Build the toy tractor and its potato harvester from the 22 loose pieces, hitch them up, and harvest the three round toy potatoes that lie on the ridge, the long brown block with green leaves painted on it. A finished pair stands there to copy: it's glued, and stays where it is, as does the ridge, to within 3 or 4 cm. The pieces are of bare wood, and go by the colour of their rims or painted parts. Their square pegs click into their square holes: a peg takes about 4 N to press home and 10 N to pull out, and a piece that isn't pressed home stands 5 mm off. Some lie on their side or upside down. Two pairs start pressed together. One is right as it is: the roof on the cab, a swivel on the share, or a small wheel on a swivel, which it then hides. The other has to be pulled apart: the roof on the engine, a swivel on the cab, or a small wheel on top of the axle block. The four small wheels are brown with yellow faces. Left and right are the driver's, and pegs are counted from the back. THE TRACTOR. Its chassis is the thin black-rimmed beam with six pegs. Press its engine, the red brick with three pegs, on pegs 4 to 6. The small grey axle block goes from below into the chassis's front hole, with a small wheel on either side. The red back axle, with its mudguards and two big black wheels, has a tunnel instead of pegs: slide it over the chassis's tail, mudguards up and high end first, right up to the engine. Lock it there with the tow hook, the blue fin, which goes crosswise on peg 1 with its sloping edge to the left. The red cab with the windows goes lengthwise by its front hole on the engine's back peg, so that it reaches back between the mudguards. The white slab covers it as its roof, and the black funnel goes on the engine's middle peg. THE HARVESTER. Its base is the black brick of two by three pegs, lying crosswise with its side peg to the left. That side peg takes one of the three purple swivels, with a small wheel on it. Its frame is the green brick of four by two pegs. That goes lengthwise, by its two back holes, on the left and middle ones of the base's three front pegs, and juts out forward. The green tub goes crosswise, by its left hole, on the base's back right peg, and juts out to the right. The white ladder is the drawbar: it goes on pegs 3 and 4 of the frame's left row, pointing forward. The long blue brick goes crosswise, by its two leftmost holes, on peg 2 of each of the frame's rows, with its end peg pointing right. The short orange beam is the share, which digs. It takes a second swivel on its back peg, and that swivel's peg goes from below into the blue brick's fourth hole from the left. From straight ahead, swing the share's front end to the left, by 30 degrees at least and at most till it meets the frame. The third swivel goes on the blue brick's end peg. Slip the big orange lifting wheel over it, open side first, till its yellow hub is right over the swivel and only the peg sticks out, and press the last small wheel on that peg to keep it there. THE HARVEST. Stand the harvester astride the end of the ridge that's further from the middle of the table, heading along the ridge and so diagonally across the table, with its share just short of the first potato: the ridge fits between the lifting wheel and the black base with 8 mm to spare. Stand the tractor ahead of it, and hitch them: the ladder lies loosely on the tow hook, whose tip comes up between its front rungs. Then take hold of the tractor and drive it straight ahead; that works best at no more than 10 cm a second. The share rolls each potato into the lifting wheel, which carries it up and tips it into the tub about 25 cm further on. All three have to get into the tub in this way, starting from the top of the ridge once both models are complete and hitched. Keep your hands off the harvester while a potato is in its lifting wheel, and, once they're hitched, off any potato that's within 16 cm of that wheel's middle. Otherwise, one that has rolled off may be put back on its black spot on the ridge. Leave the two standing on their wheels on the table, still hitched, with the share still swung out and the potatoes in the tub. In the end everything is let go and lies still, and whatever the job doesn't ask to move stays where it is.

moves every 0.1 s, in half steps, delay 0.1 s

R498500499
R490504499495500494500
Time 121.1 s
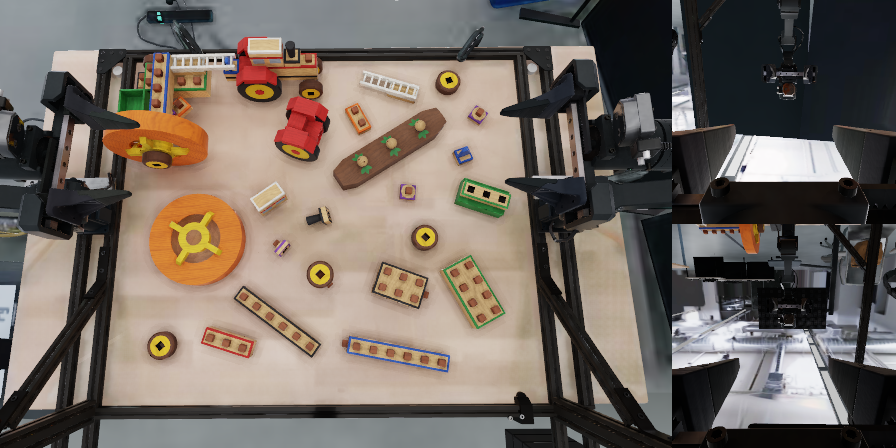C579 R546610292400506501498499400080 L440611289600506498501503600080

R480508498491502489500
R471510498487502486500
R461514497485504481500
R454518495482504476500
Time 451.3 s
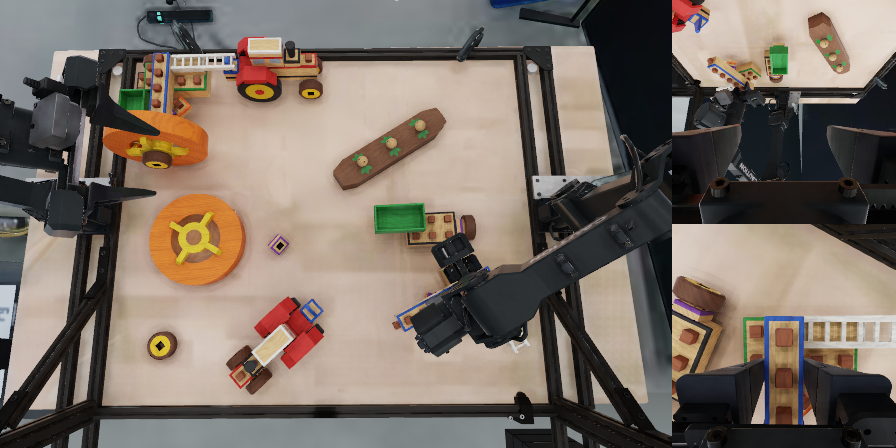C579 R560687256523596513546501411031 L445614288576565502498500600071

R501510498
R500506500
R502506501
R504506499
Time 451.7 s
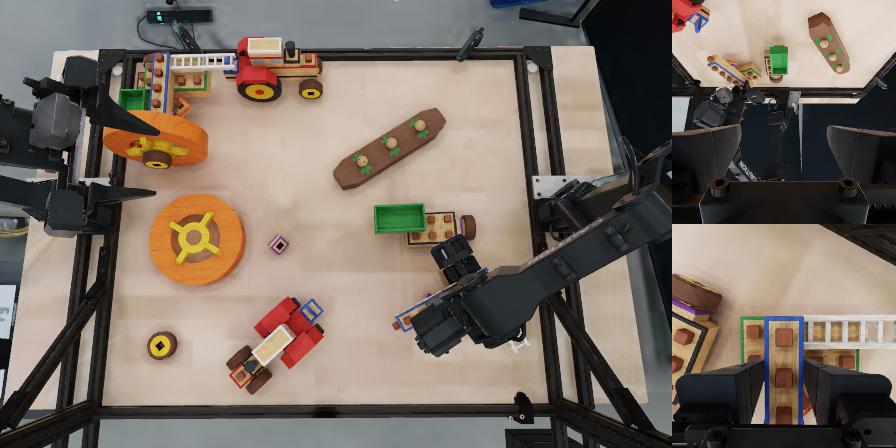C579 R560688255523597513546501411031 L445614288576565502498500600071

R502506499
hold
hold
hold
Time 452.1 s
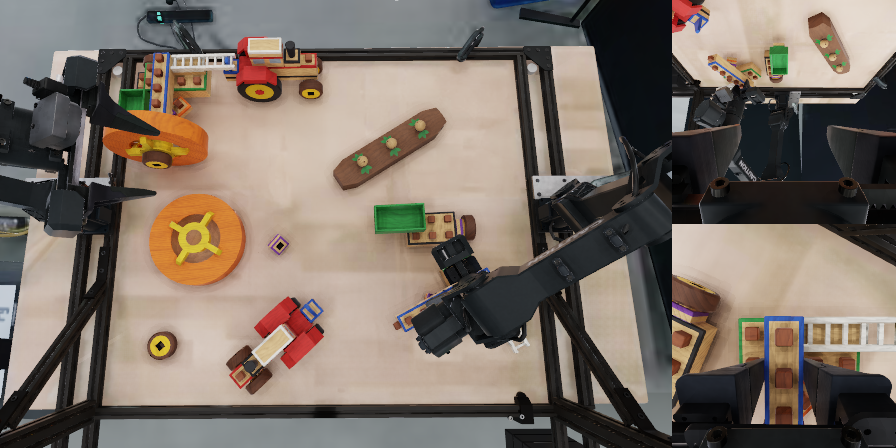C579 R561689255523596513546501411031 L445614288576565502498500600071

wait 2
R500504500
R500508500
R502508501
R502506501
R500508500
R499508502
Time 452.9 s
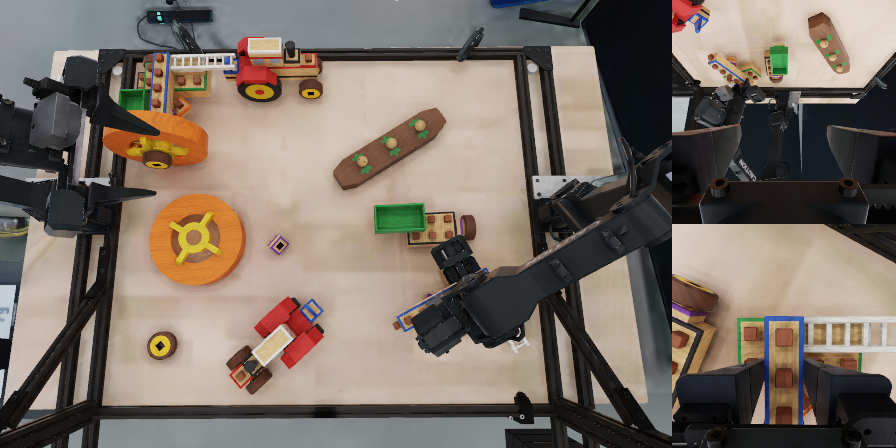C579 R561690255523597513546501411031 L445614288576565502498500600071

R503508503
R502510501
R502508501
R502506501
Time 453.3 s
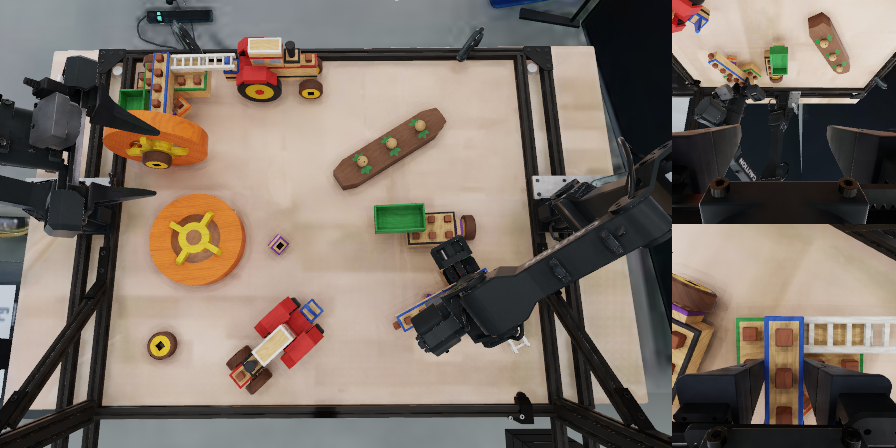C579 R561691255523597513546501411032 L445614288576565502498500600071

R501504502
R501504502
hold
R504504501
R502504501
R504504501
R501504502
R501502502
R504502501
hold
R500498500
R500494500
R500494500
hold
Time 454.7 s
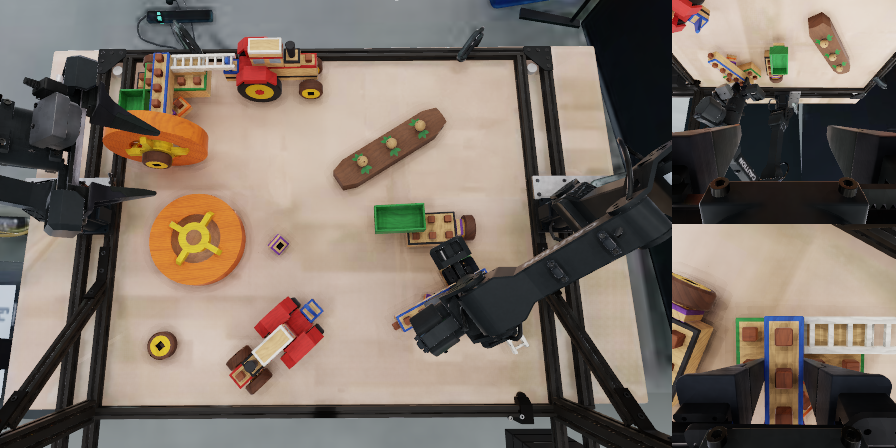C579 R560691255523597512546500411032 L445614288576565502498500600071

hold
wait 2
R495470503499502502490
R490442505499506502490
R474432517497518503490
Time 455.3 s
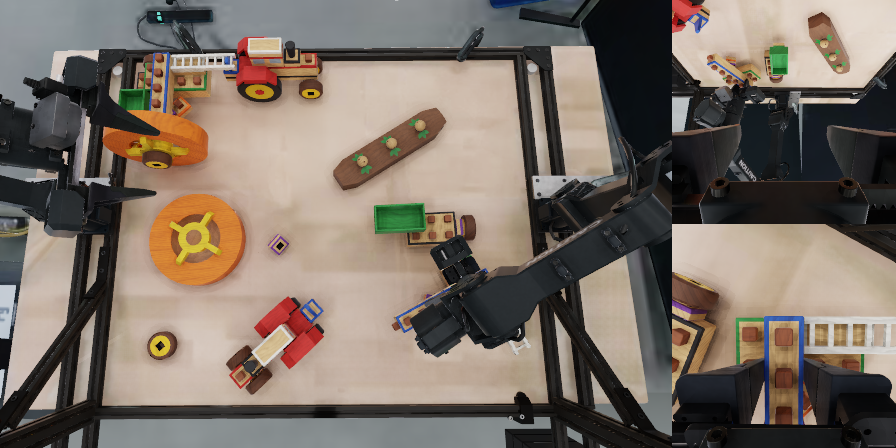C579 R560688255523597512545500411032 L445614288576565502498500600071

R460438530495530503490
R455444541494536505490
R457448541496534505490
R462450545497534503490
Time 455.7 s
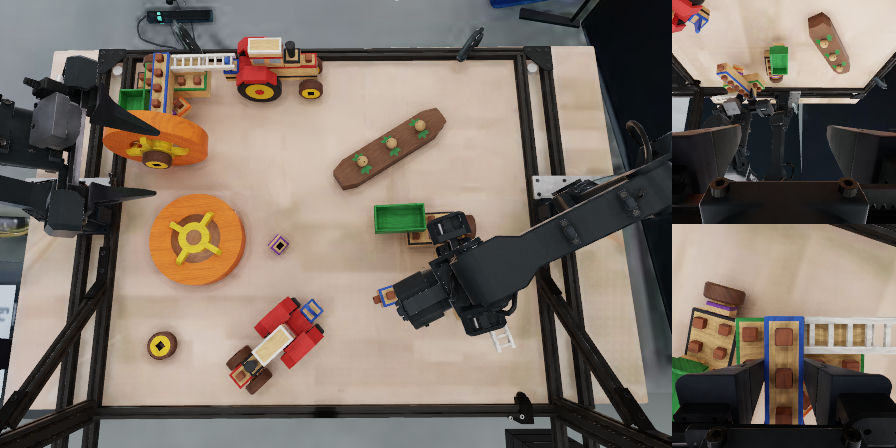C579 R552676262521598505527499404032 L445614288576565502498500600071

R465452548497534503490
R478474533498524501490
R491492516498512499490
R498502508
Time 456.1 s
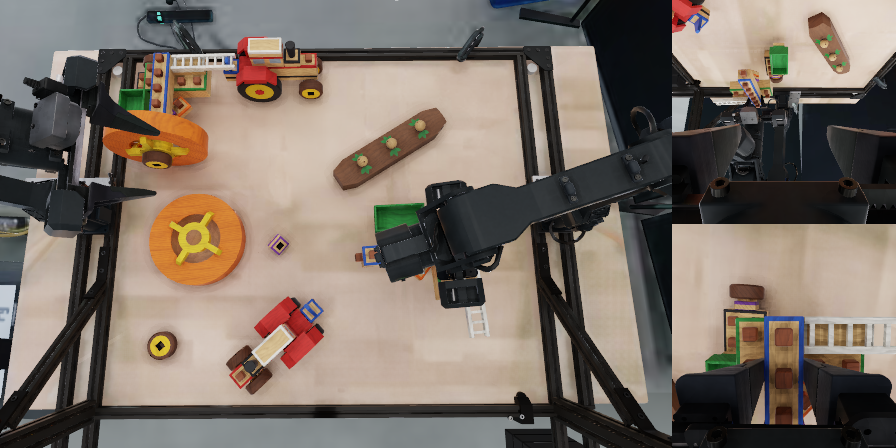C579 R546668269521598500508498400032 L445614288576565502498500600071

R498502508501504498490
R496502507501506498490
R495502509501506498490
R495502509501506498490
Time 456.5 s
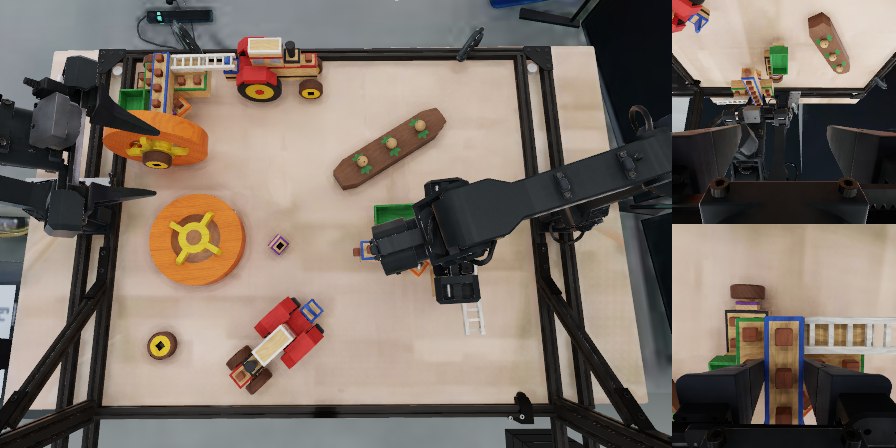C579 R545669271522598499504498400032 L445614288576565502498500600071

R498502506
hold
hold
hold
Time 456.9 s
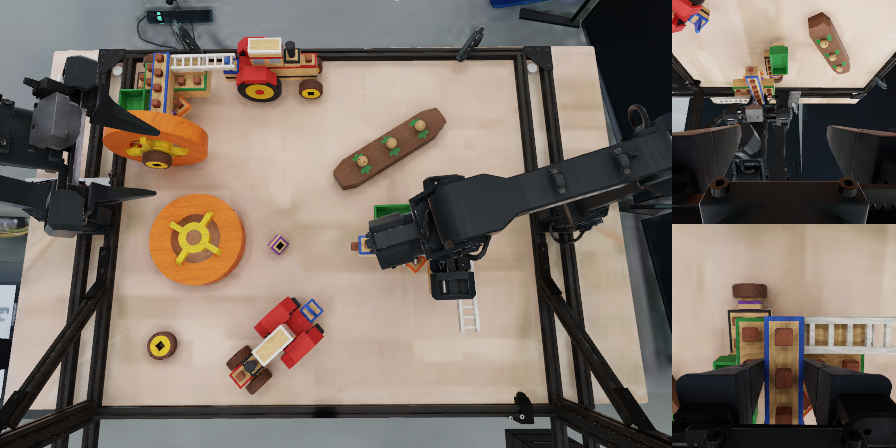C579 R545669272522598499502498400032 L445614288576565502498500600071

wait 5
R502506501501498496490
R504512501500498492490
R504516501501498490490
R504516501502498492490
R504512501
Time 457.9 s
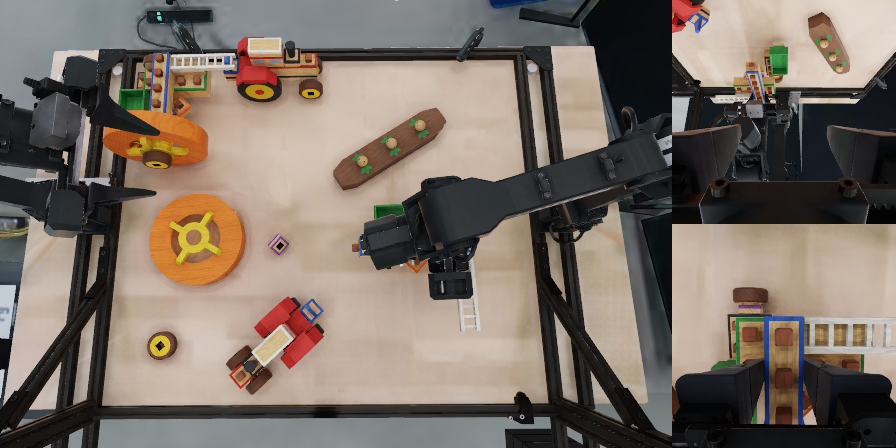C579 R546671272527596499503499400032 L445614288576565502498500600071

R504512501501500496490
R500512500
R500514500501500496490
R502512501
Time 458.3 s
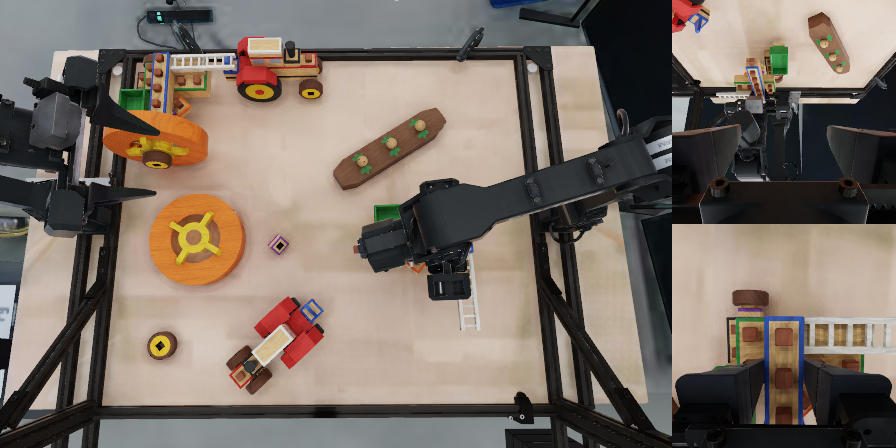C579 R546674272529596500503499400032 L445614288576565502498500600071

R502512501
R502510501501500496490
R502510501
R502510501
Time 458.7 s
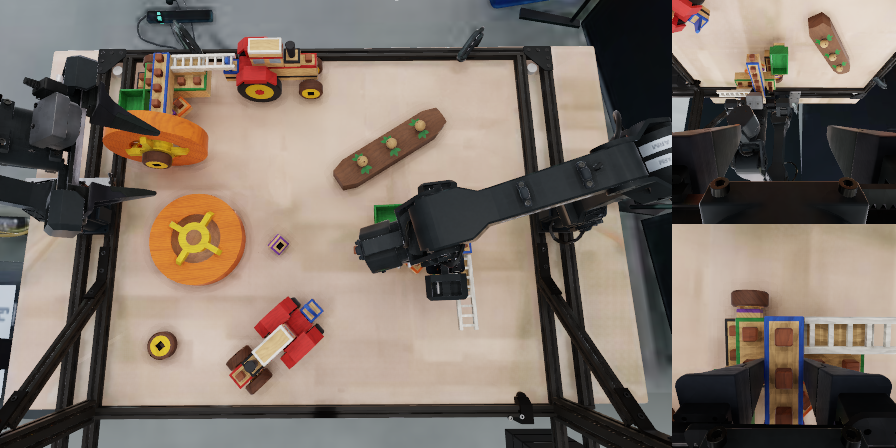C579 R547676272531595501503500400032 L445614288576565502498500600071

R502510499499500498490
R501506498
R500506500501500498490
R499508502
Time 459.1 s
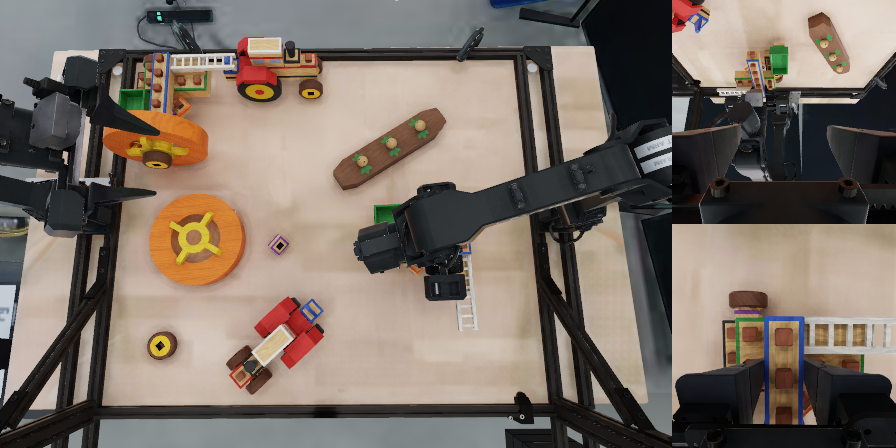C579 R547678272532595501503500400032 L445614288576565502498500600071

R500510500501500496490
R498510499
R500506500
R498504499
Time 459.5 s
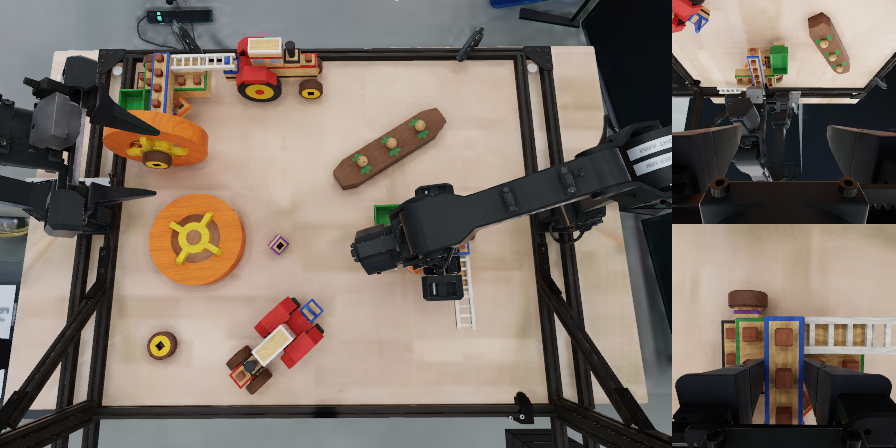C579 R547679272534594501503500400032 L445614288576565502498500600071

R498506499
R498506499
R500504500
hold
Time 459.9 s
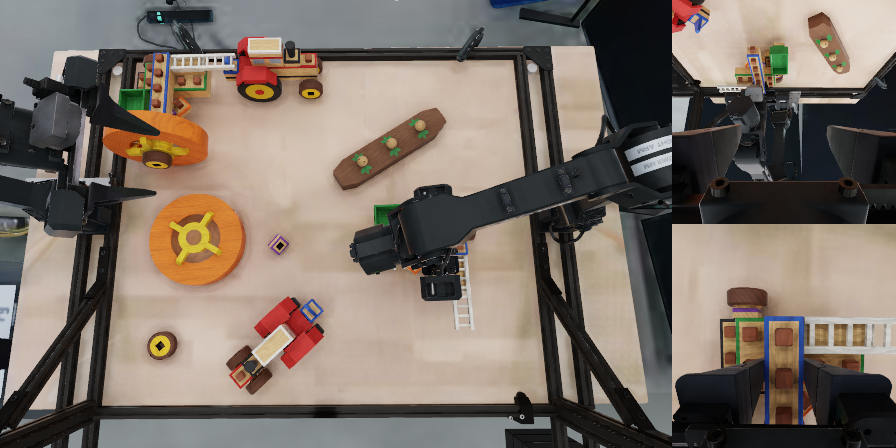C579 R546680272534594501503500400032 L445614288576565502498500600071

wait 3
R500504500
R500508500
R500506500
R500506500
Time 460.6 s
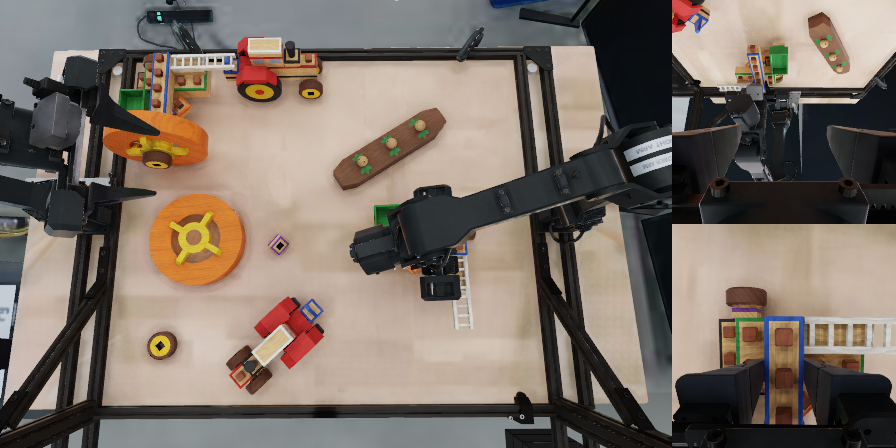C579 R546681272534594501503500400032 L445614288576565502498500600071

R500508500501500498490
R500508500
R502508501
R504510501
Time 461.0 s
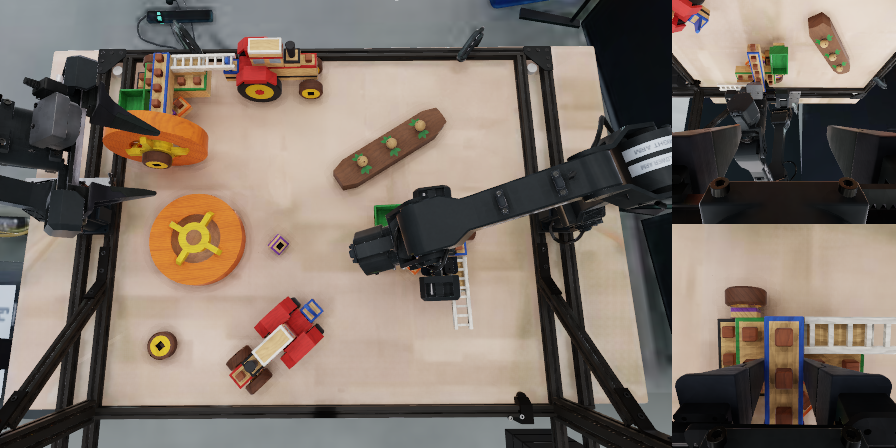C579 R546682272534594501503500400032 L445614288576565502498500600071

R504510501
R502506501
hold
hold
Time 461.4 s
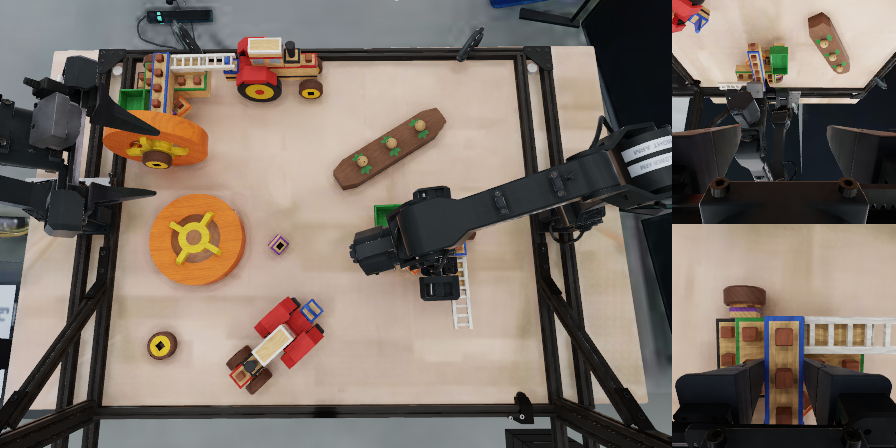C579 R547683272534594501503500400032 L445614288576565502498500600071

hold
R502504501
hold
R500498500
R500494500
R498494499
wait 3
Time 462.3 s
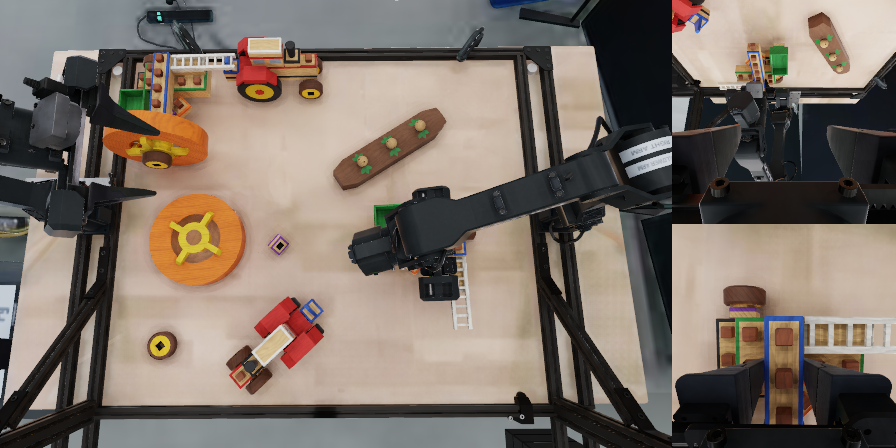C579 R546682272535594501503500400032 L445614288576565502498500600071

R501502496505500504490
R502504492509500505490
R503506490513500504490
R502504492513500504490
R502504492513500504490
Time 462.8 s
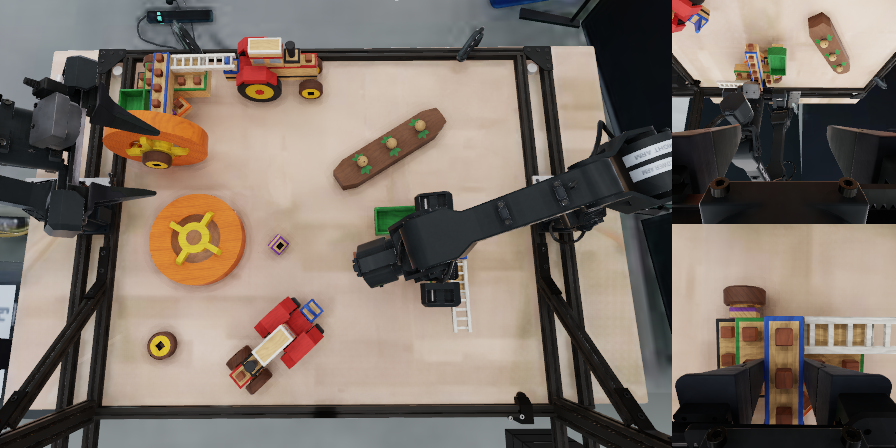C579 R547683270533594507503506400032 L445614288576565502498500600071

R502506492512500503490
R501504496508500502490
R501504496508502502490
R502504494510502503490
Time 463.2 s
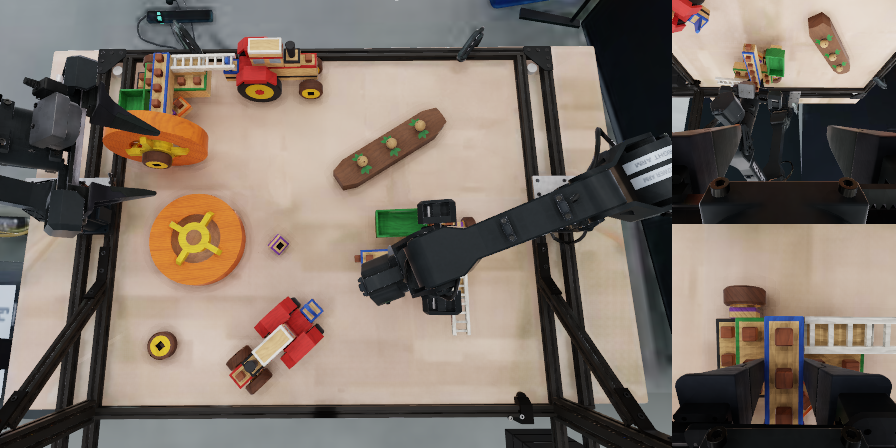C579 R547684269531594514503513401032 L445614288576565502498500600071

R502504494510500503490
R502504494510500501490
R502504494510500501490
R501504496508500502490
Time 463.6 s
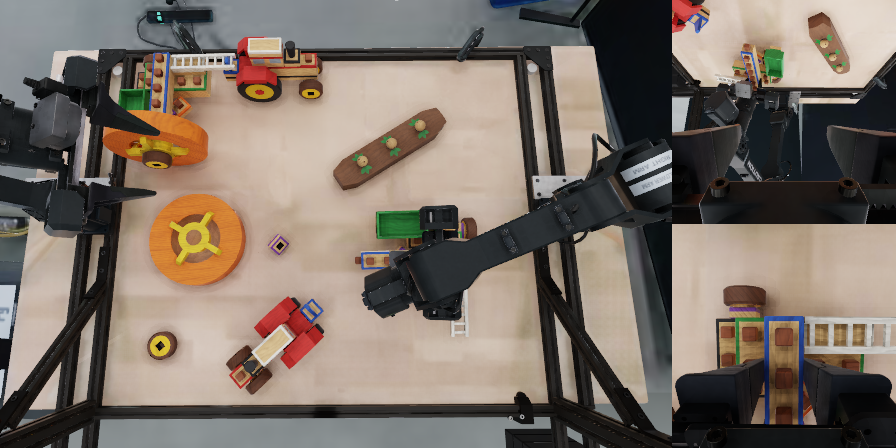C579 R547685268529594520503520402032 L445614288576565502498500600071

R501504496508500502490
R502504494510500503490
R502504494510500503490
R502504494510500503490
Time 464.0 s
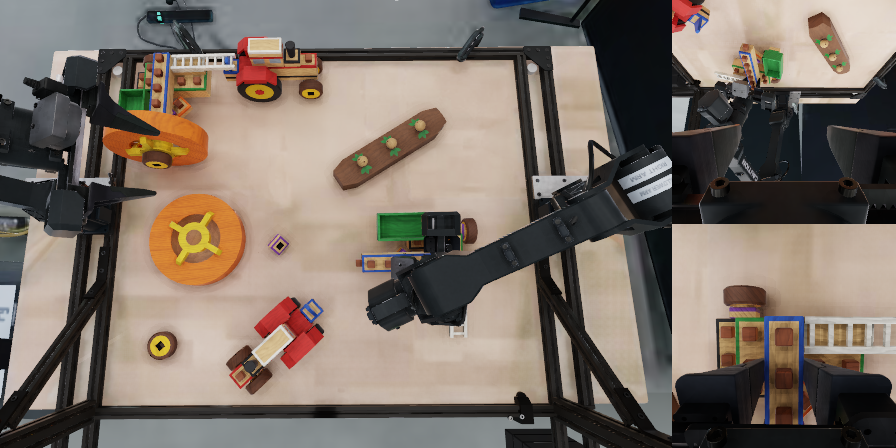C579 R548685266527593526503527404032 L445614288576565502498500600071

R502504494510500503490
R501504496508500502490
hold
hold
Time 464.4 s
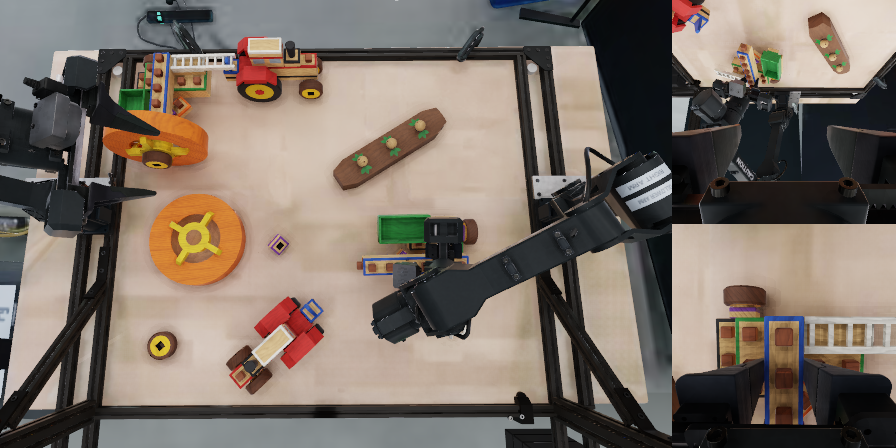C579 R548686266526592531502531405032 L445614288576565502498500600071

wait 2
R501500498500500500519
R501500498500500500519
R500500500500502500517
hold
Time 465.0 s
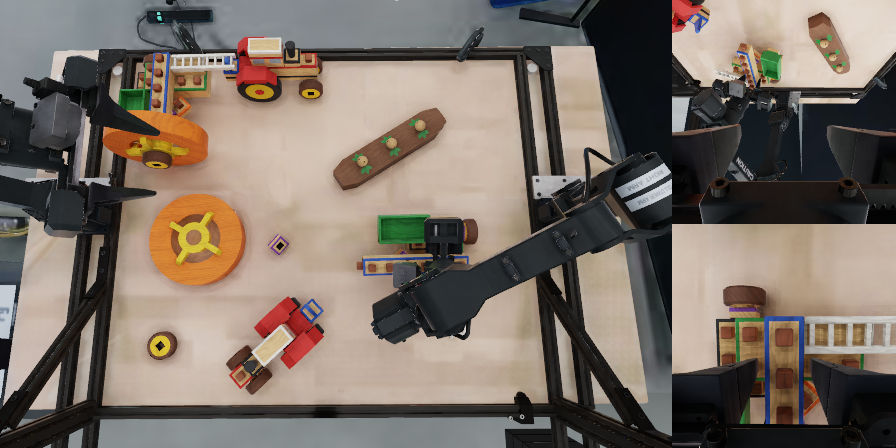C579 R548686266526592531502531405047 L445614288576565502498500600071

hold
hold
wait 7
R492500500500498506506
R487500500501496511506
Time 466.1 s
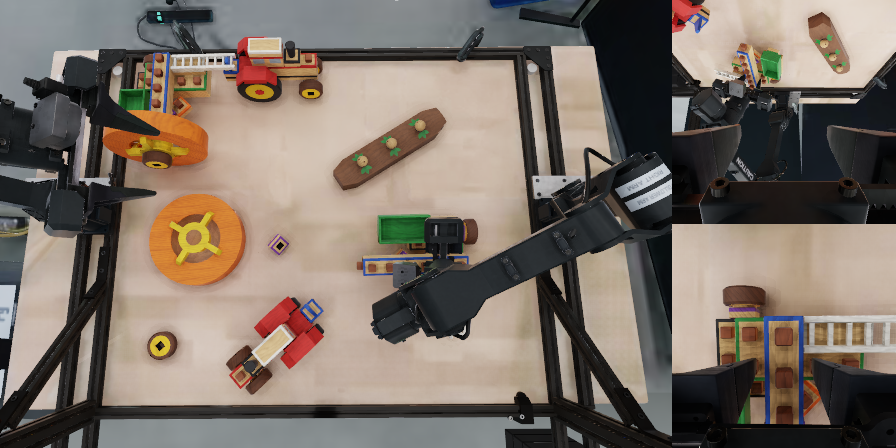C579 R548686266526592531501531405050 L445614288576565502498500600071

R485500500501496511500
R485500500501496511500
R487500500499496510500
R489500501499496510500
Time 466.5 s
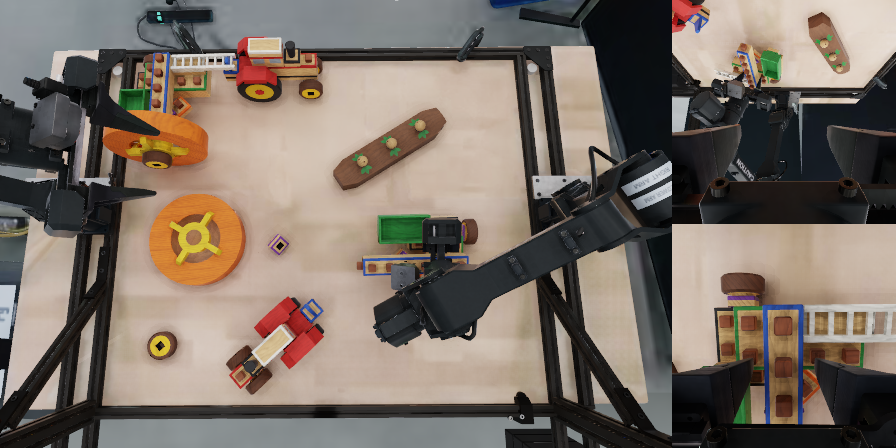C579 R545686266518593532501532405054 L445614288576565502498500600071

R490500499500498508500
R490498499502498509500
R490498499500496508500
R489498501500496508500
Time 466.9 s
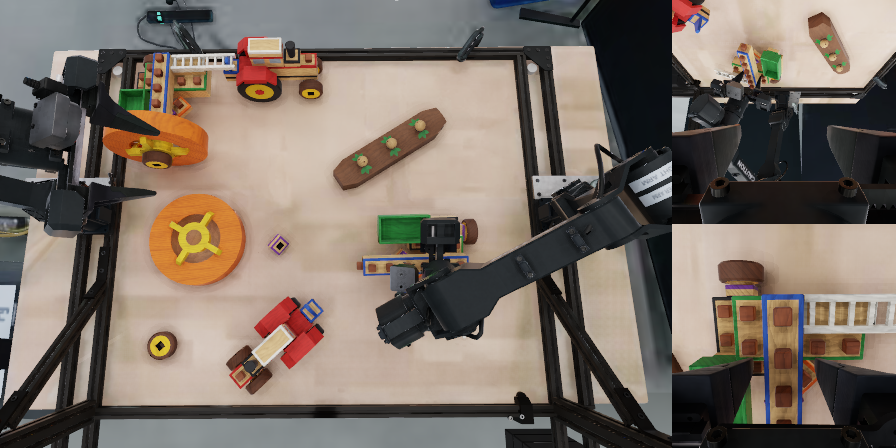C579 R543686265512594532502532405054 L445614288576565502498500600071

R489500501500498508500
R491500502500498506500
R492500500500498506500
R492498500500498506500
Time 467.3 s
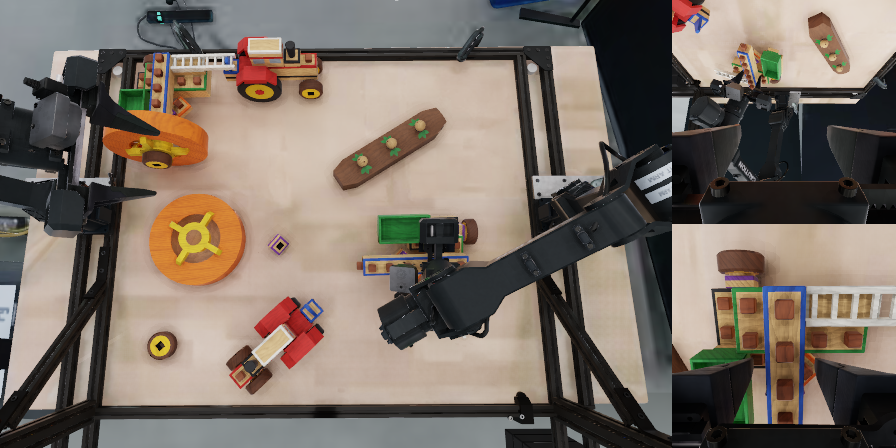C579 R542686265507595532502532405054 L445614288576565502498500600071

R490500499502498509500
R490500499502498509500
R492500500500498506500
R496498501499498504460
